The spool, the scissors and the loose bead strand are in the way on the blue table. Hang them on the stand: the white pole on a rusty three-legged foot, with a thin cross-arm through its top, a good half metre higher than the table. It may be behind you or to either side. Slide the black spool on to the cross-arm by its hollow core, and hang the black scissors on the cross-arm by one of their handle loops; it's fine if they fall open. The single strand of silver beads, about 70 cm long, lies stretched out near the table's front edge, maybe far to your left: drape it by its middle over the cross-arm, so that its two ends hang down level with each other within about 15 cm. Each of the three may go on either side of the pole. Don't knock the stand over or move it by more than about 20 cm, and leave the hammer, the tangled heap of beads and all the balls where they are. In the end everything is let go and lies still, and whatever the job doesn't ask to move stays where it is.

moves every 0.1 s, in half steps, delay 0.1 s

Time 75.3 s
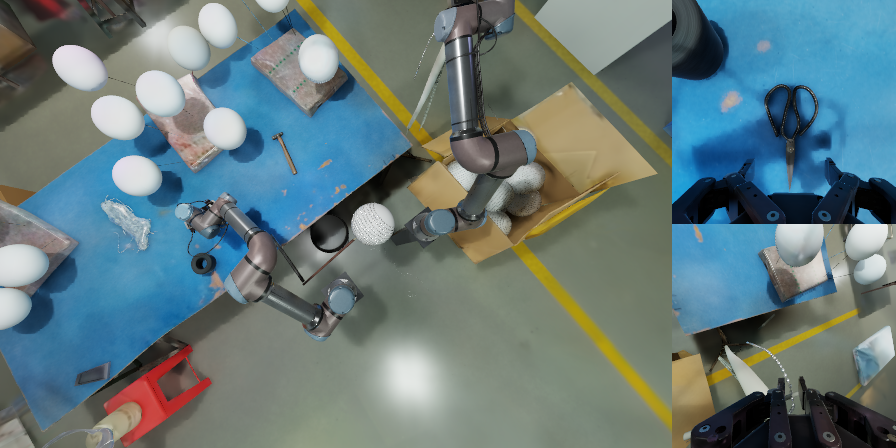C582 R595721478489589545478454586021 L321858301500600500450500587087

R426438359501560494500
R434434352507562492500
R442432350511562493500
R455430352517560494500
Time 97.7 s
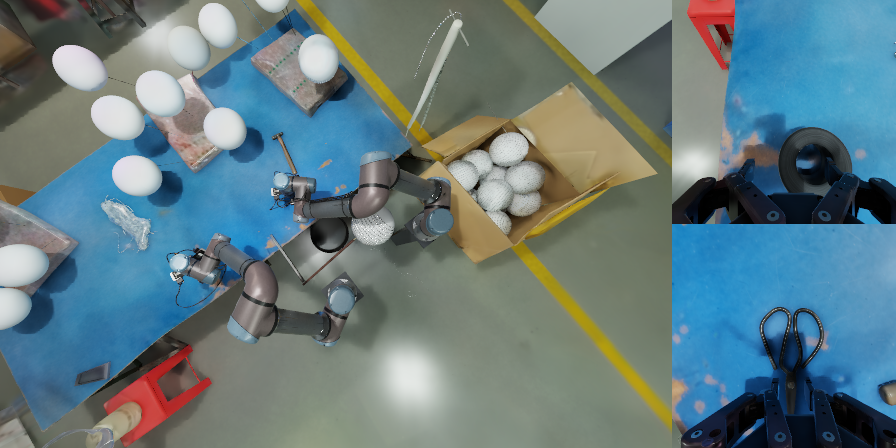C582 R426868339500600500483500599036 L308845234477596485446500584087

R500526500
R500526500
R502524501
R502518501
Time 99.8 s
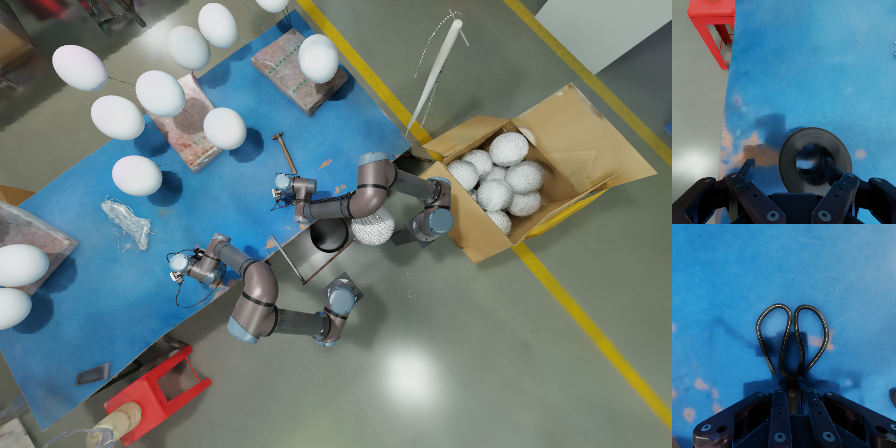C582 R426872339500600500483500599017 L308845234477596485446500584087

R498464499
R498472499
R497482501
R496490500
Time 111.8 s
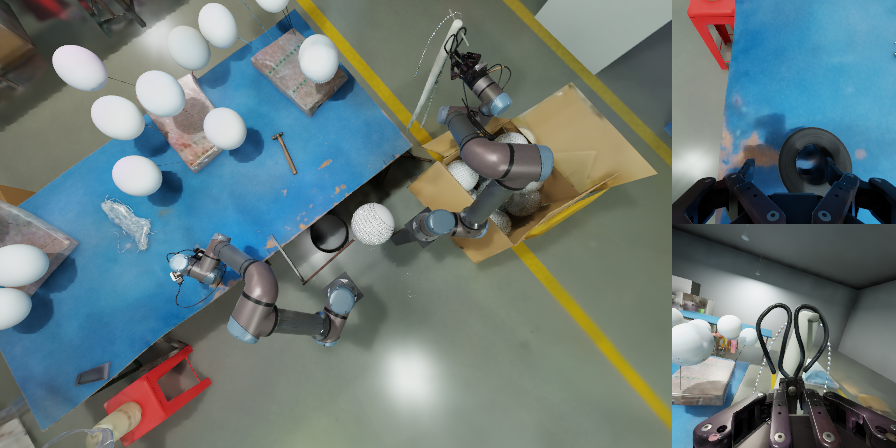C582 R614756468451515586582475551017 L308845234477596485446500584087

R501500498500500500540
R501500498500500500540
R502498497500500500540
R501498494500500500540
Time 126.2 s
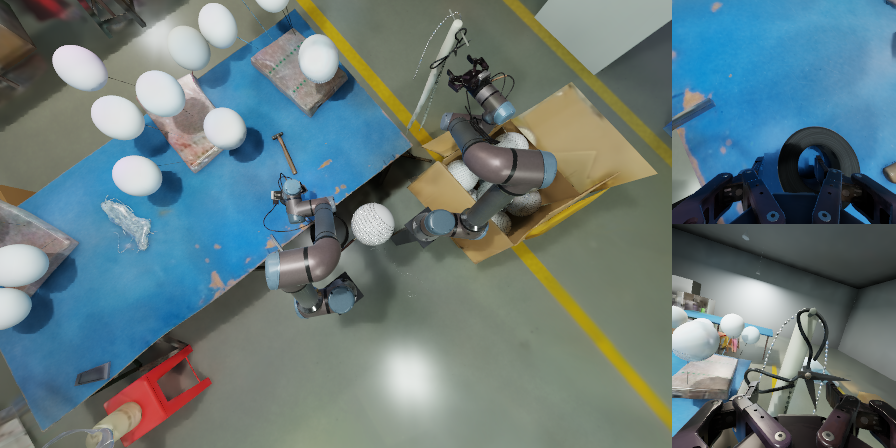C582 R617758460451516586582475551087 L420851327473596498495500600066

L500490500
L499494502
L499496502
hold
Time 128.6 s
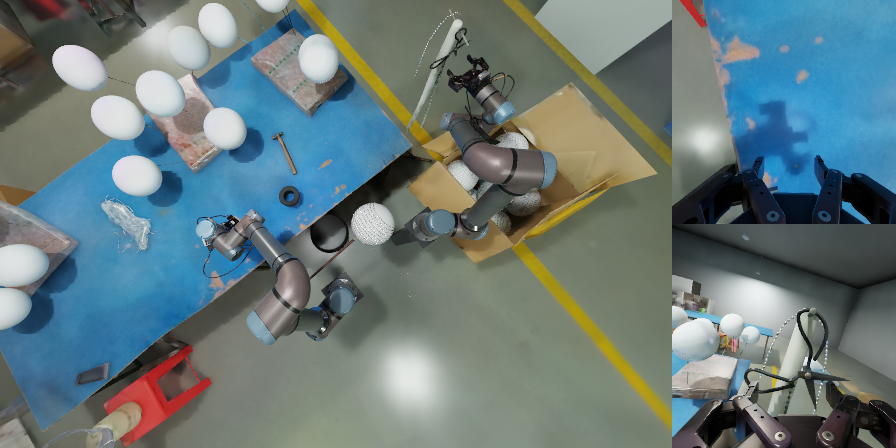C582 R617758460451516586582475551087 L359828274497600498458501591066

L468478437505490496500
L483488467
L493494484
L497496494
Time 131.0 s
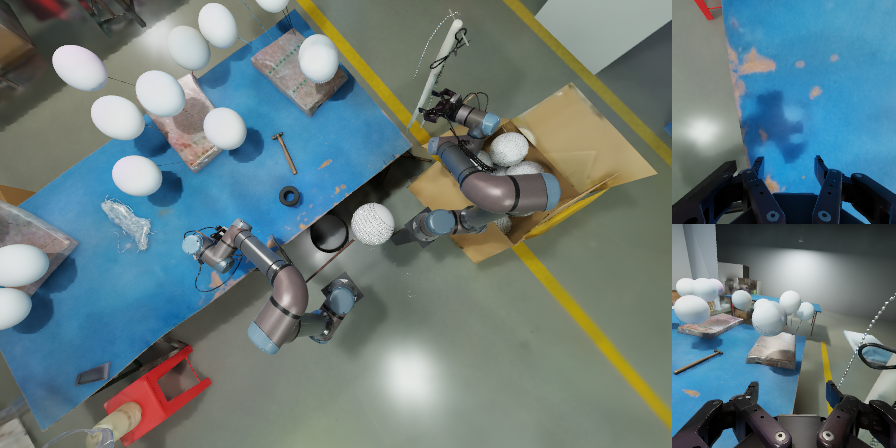C582 R586775427431541560562489578087 L353824263500600500453500588066

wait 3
R492502505
R469510514498494496500
R431524527496486491500
R383544538491476483500
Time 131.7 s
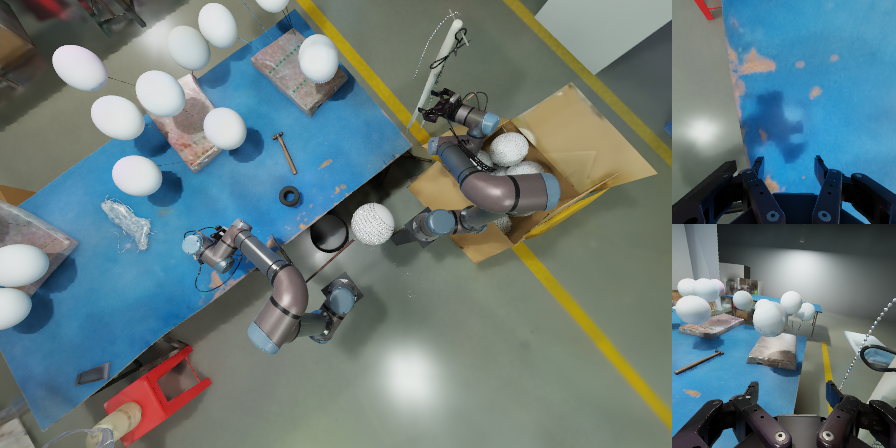C582 R584775428431541559560489579087 L353824263500600500453500588066

R327566544488466477500
R273586542486456469500
R310572532488462472500
R269586517489454468500
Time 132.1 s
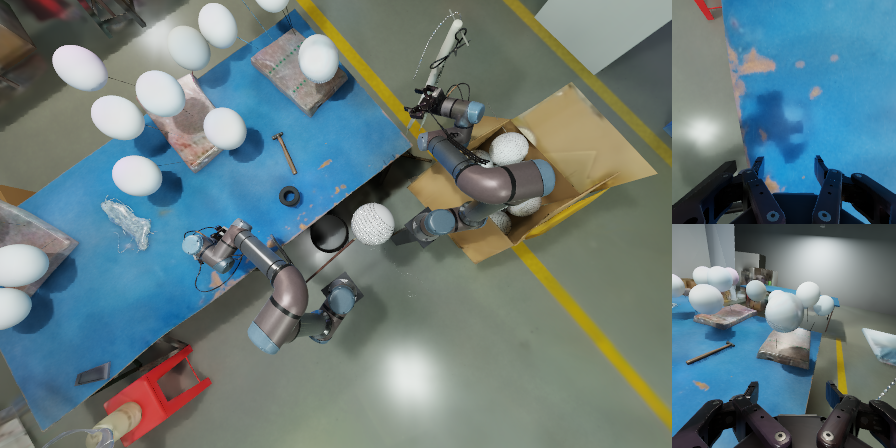C582 R567781433428549549549487586087 L353824263500600500453500588066

R229602495488446461500
R276584491492454467500
R230604461493444461500
R299578463494458471500
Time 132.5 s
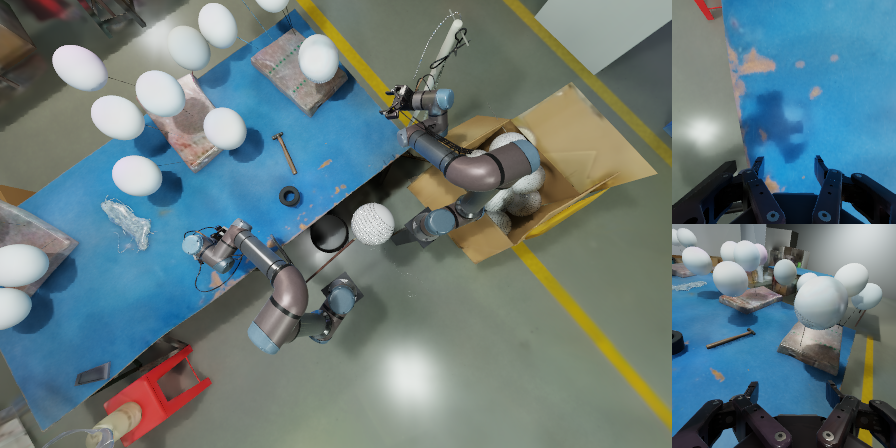C582 R535793434428563530527486595087 L353824263500600500453500588066

R249600429496446463500
R309578438497458470500
R256600398499442462500
R313578415499454469500
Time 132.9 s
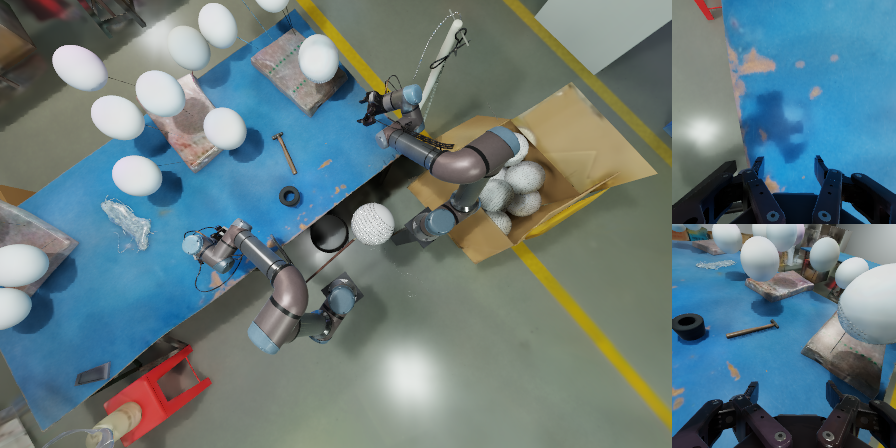C582 R508803426433573514505485599087 L353824263500600500453500588066

R264600368502440462500
R322578393502454469500
R281600340505438461500
R334578372504452470500
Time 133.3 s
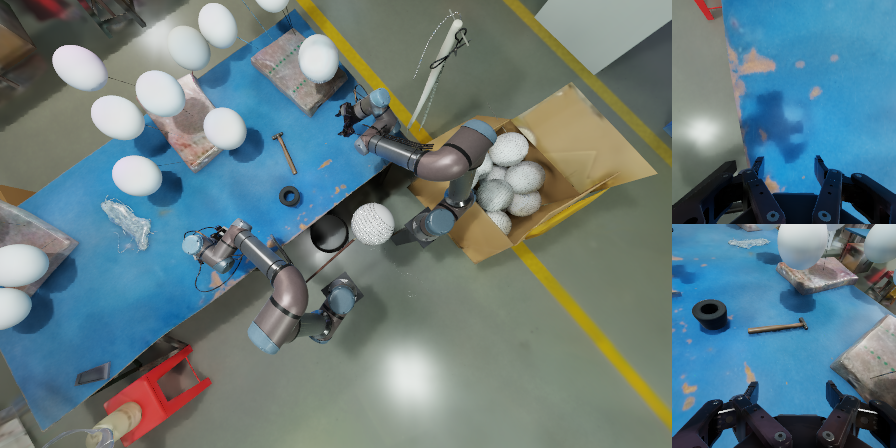C582 R483813413442581501481486597087 L353824263500600500453500588066

R303598319506438462500
R353576355506452471500
R330592304510438464500
R374572347507452472500
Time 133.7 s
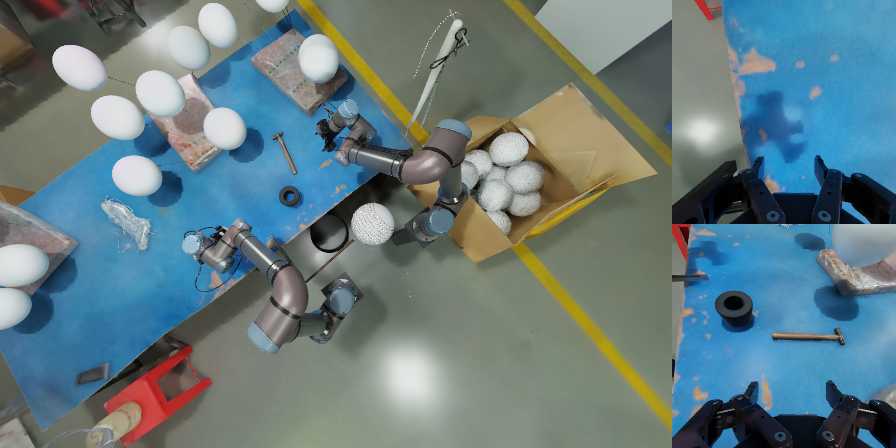C582 R464822396453588492460487591087 L353824263500600500453500588066

R358586300511440465500
R355594266513430461500
R385578305511442469500
R389580283514438469500
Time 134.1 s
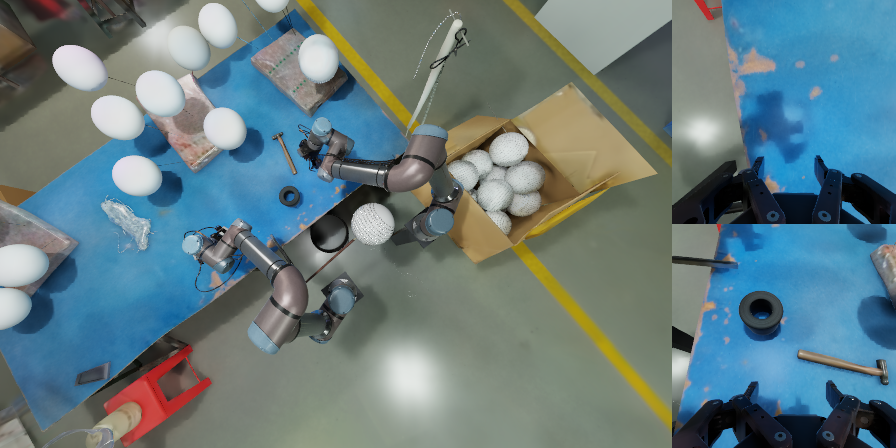C582 R446831373469594486438491578087 L353824263500600500453500588066

R404576281514438469500
R418574282516440470500
R433566303514446473500
R453552347512458479500
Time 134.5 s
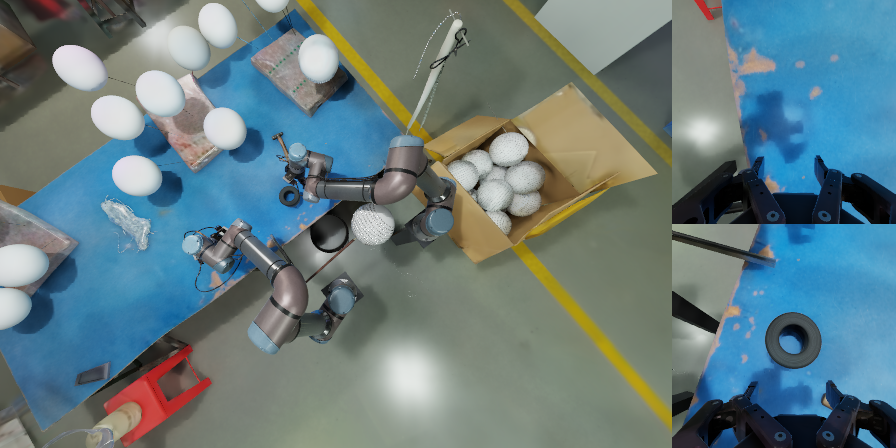C582 R434840348484598485419496559087 L353824263500600500453500588066

R472534398508472486500
R486522441505484491500
R494514471503490495500
R498510487
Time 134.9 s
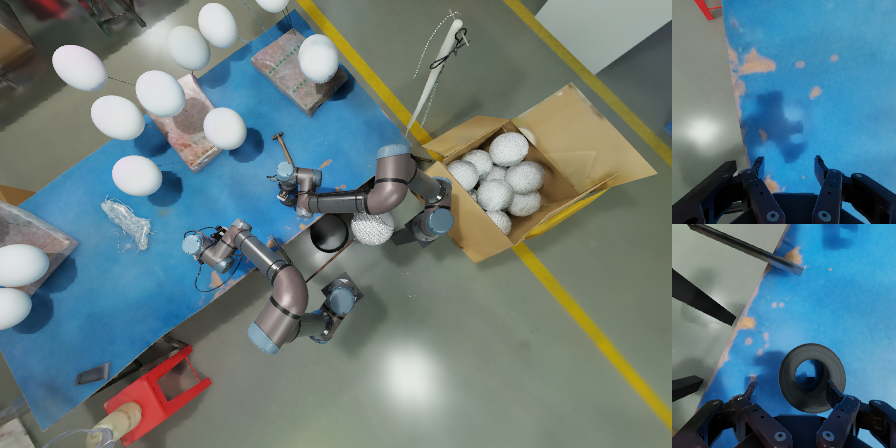C582 R429845333493599487412500547087 L353824263500600500453500588066

R499506495
R501506498
R500504500
hold
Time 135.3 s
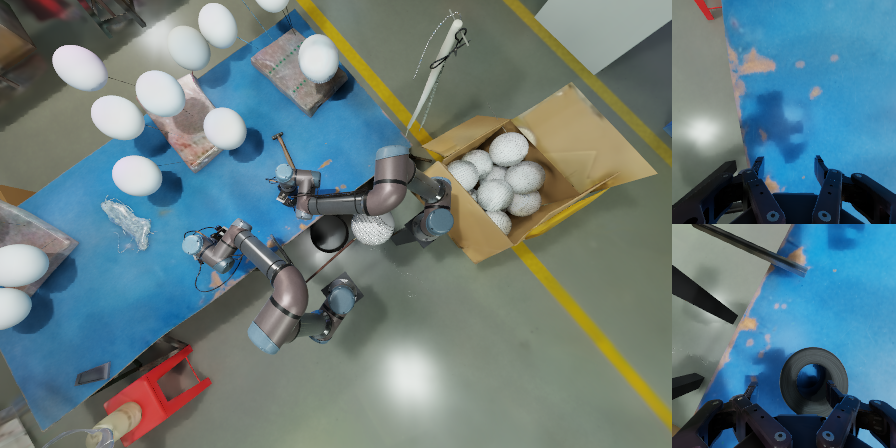C582 R429845332494599488411500545087 L353824263500600500453500588066

hold
hold
hold
hold
R501510498499502502480
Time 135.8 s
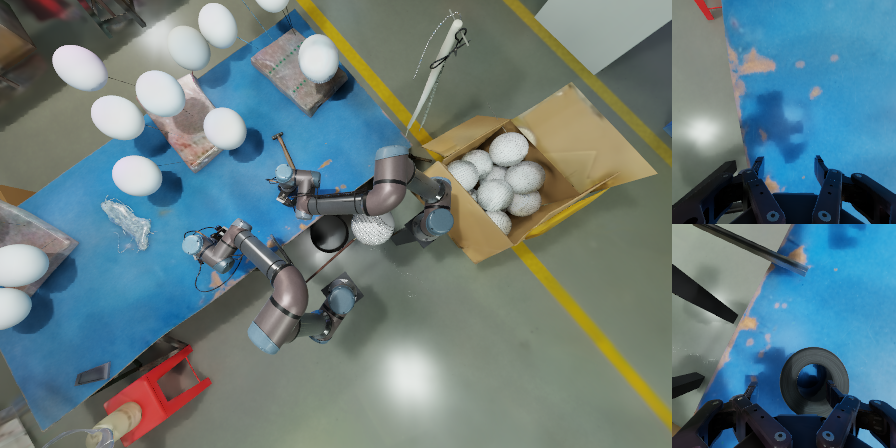C582 R429846332494599488411500545087 L353824263500600500453500588066

R502520497499502502480
R502530497499502502480
R503538495
R502540497500500500491
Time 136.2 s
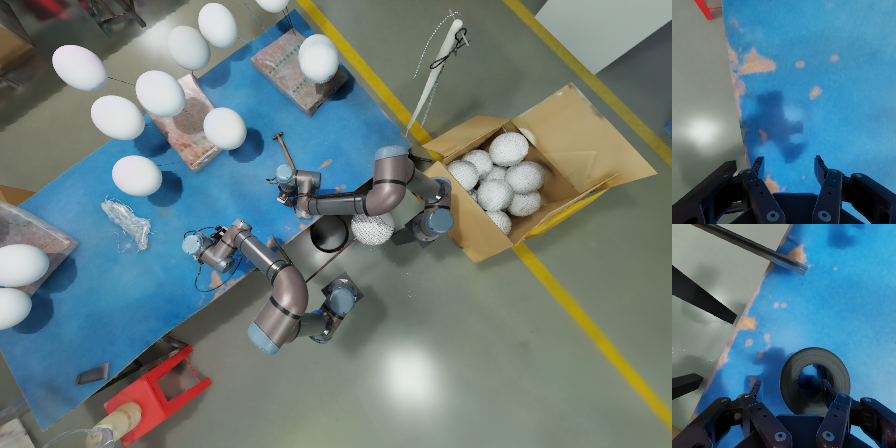C582 R429848332494599488411500546067 L353824263500600500453500588066

R502542497
R502542497
R502542497
R501532498
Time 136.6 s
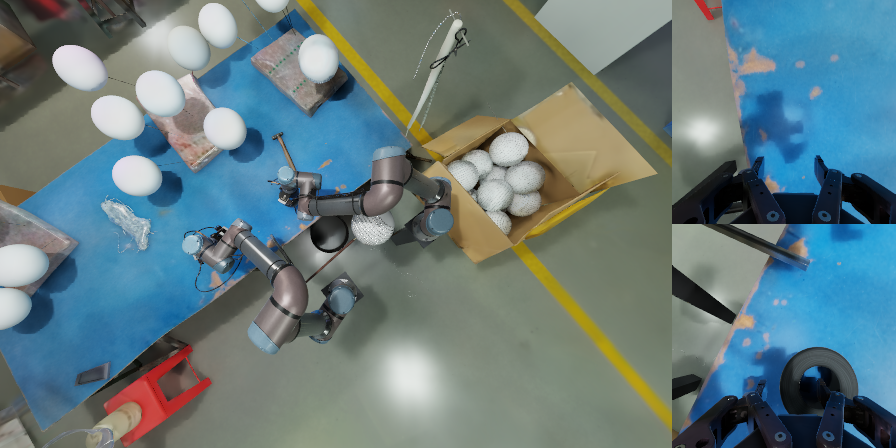C582 R429852331494599488411500546068 L353824263500600500453500588066

R501532498
R501532498
R501528498
R501528498
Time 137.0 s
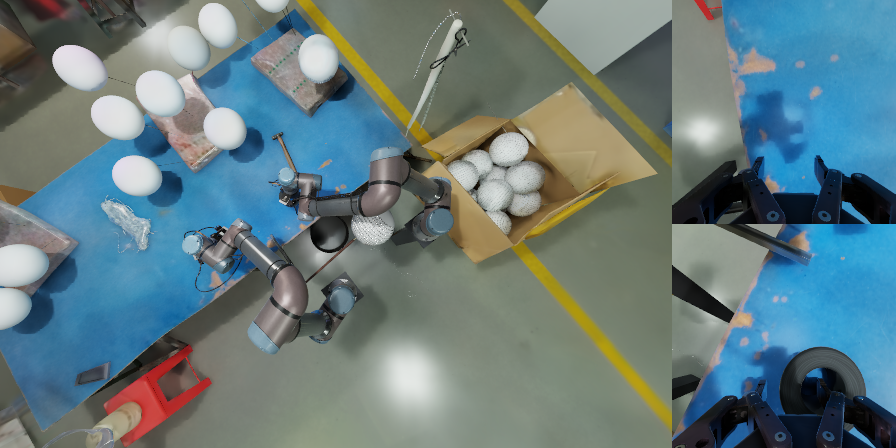C582 R429856331494599488411500546068 L353824263500600500453500588066

R501528498
R501526498
R501522498
R501516498
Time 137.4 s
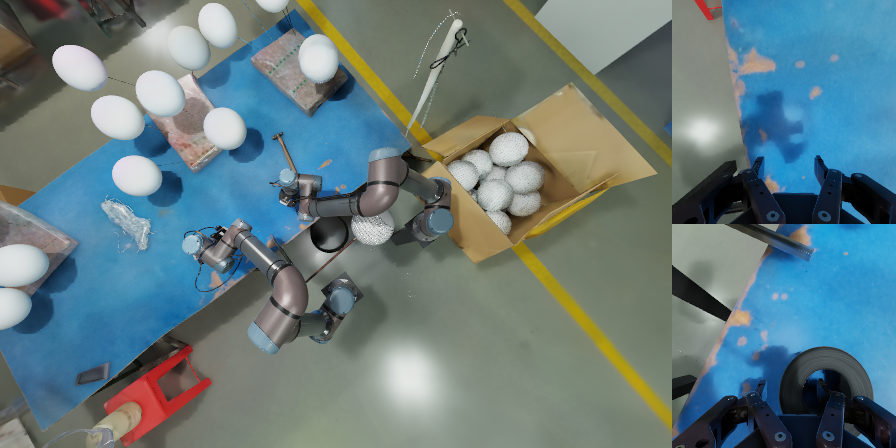C582 R429859331494599488411500546068 L353824263500600500453500588066

R501510498
R501506498500500500460
R501504498500500500460
R501502498500500500460
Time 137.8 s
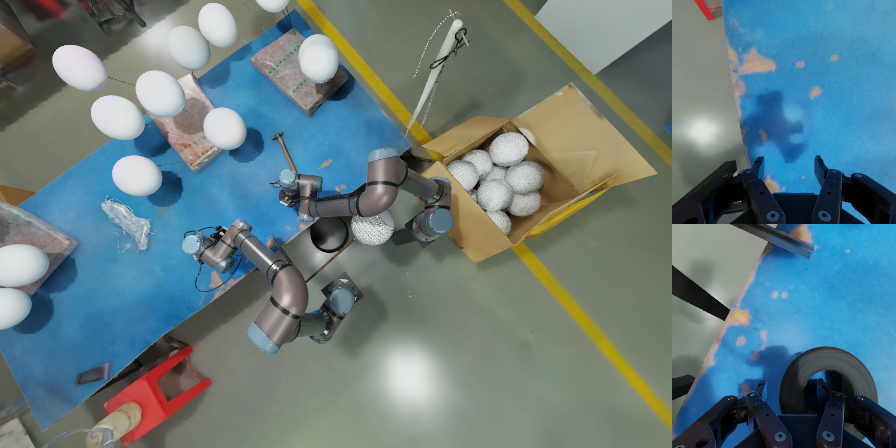C582 R429861331494599488411500546068 L353824263500600500453500588066

hold
R502500501498500499460
R500500500498500499460
R500498500498500499468
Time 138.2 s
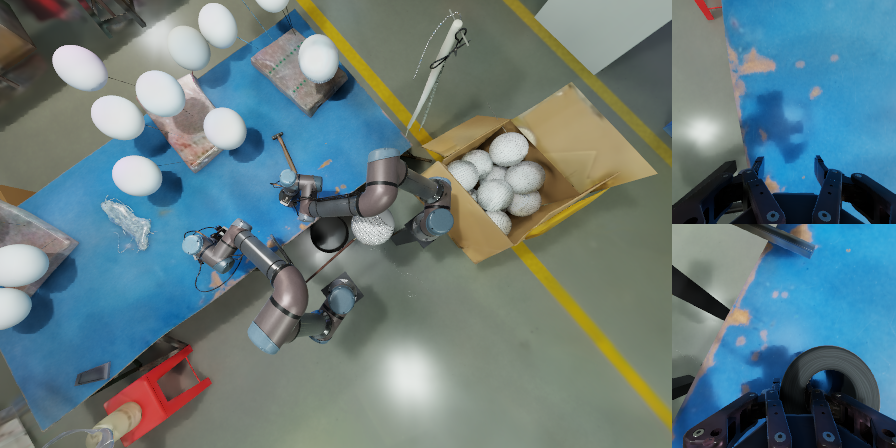C582 R429861331494599488411500546033 L353824263500600500453500588066

R500498500500500500468
R500500500500500500468
R499500502
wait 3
R499488502
R500476500
R500464500
R500452500
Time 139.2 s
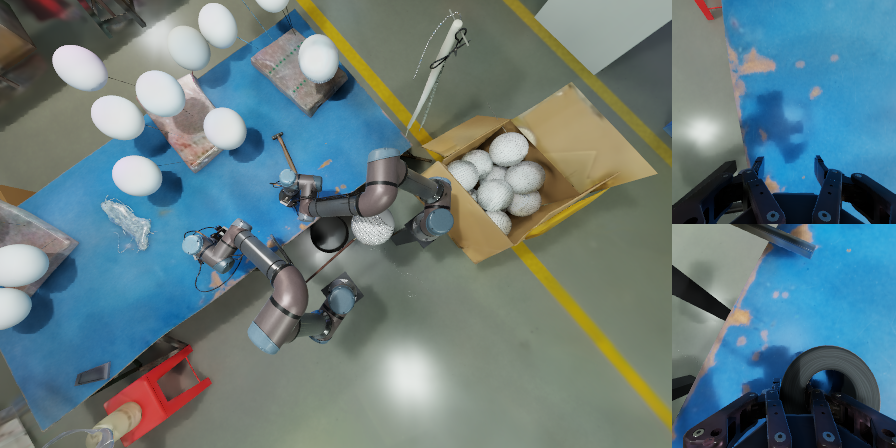C582 R430860331495599488411501546032 L353824263500600500453500588066

R497454501
R497464501
R497474501
R497482501
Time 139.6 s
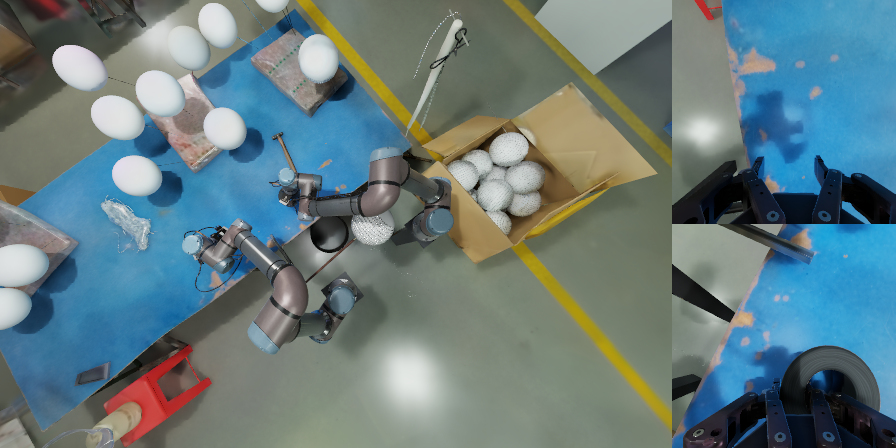C582 R430856331494599488411501546032 L353824263500600500453500588066

R497488501
R497490501
R497494501
hold
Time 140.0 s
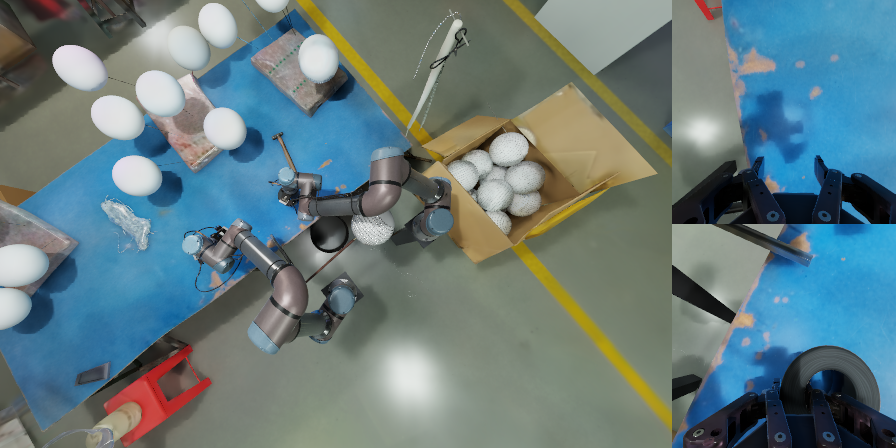C582 R429854331494599488411500546032 L353824263500600500453500588066

hold
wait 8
R504496509499502502490
R515474537499506506490
R533440582498514515490
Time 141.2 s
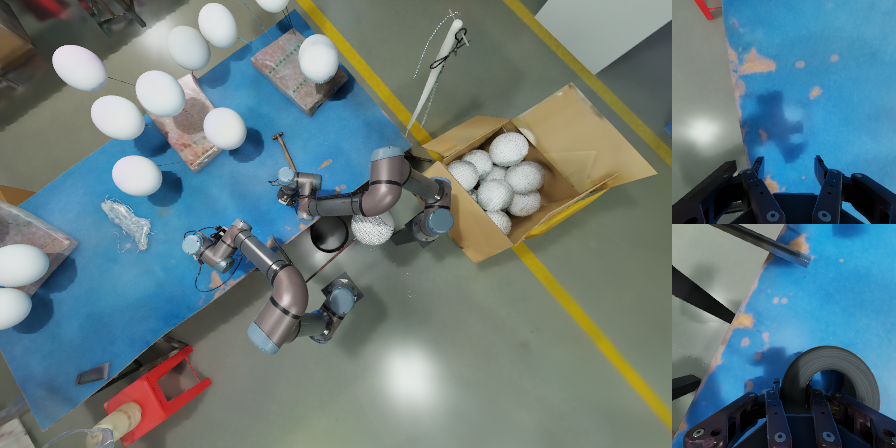C582 R429854332493599488411500546032 L353824263500600500453500588066

R561396633499522525490
R595352686499532537490
R583374658501528531490
R620348687503534539490
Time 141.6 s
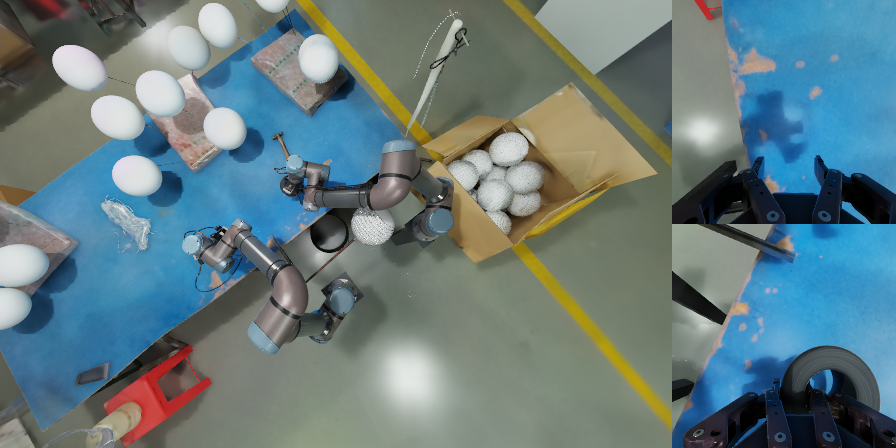C582 R435844346484598488415493553032 L353824263500600500453500588066

R595384638503524530490
R640354671505532538490
R612386629505524531490
R669350662509534540490
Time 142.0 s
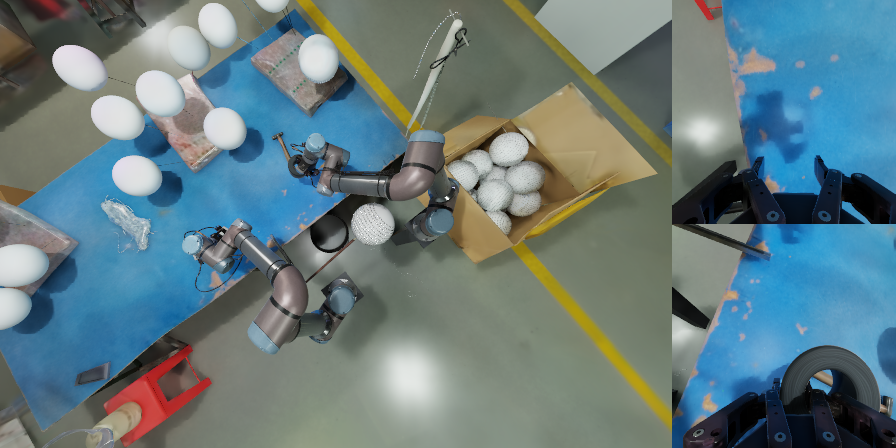C582 R450827368467594493426479564032 L353824263500600500453500588066

R637382623507526532490
R699350650512536542490
R660384611510528534490
R724354628518536543490
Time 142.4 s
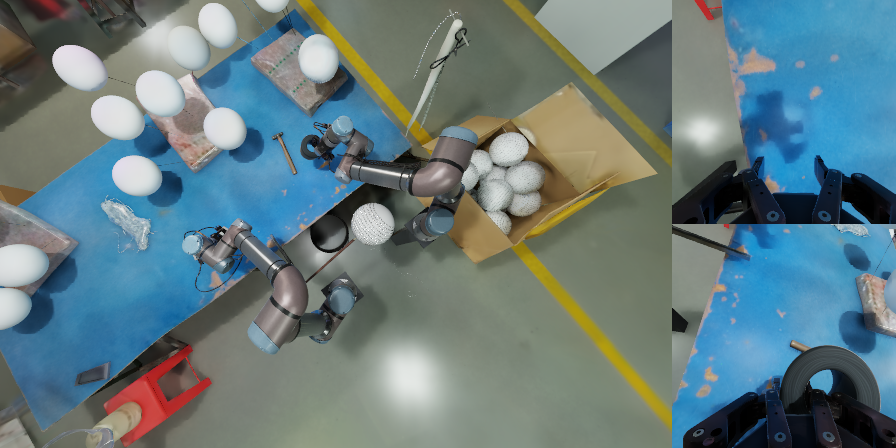C582 R469811385453588502439466572032 L353824263500600500453500588066

R678386591515528534490
R743362597522536541490
R690394568518528532490
R752374565526536539490
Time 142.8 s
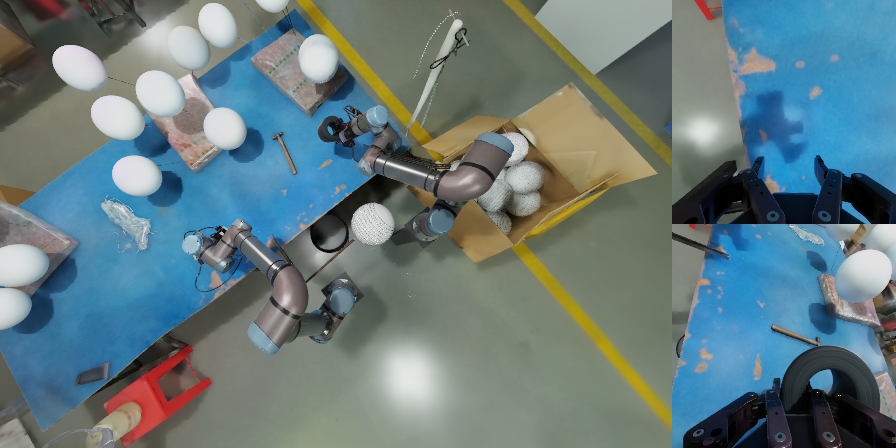C582 R490798396442580513453454576032 L353824263500600500453500588066

R696404541521528531490
R752388530530536536490
R694416514523528528490
R740406498532534533490
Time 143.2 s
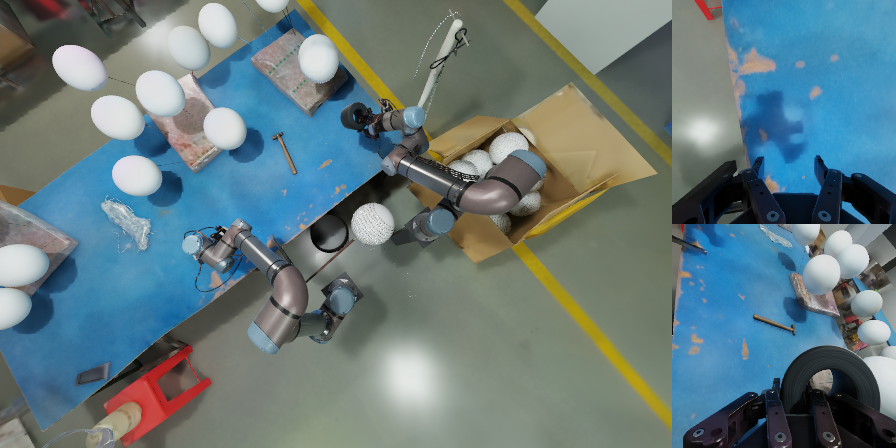C582 R517785403434570529471441576032 L353824263500600500453500588066

R769404473538540534490
R722422471532532528490
R735426448538536527490
R730436429540536526490
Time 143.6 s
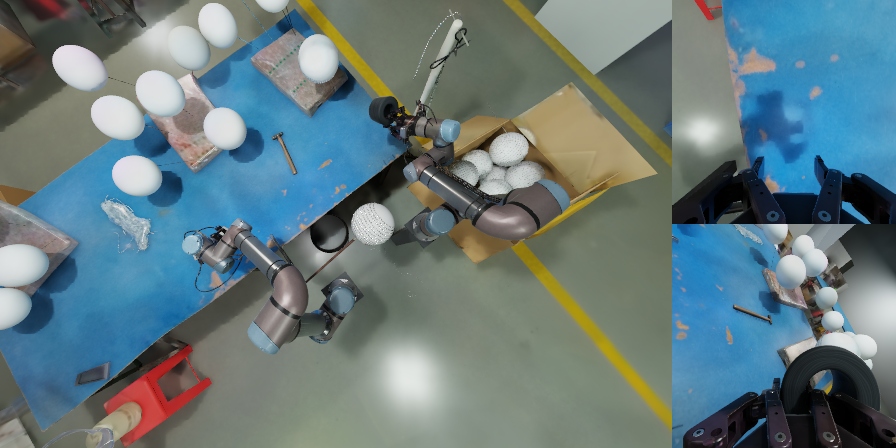C582 R546774402432556547490429570032 L353824263500600500453500588066

R726444413542536523490
R708454404542534520490
R671466408536530517490
R623478426528522512490
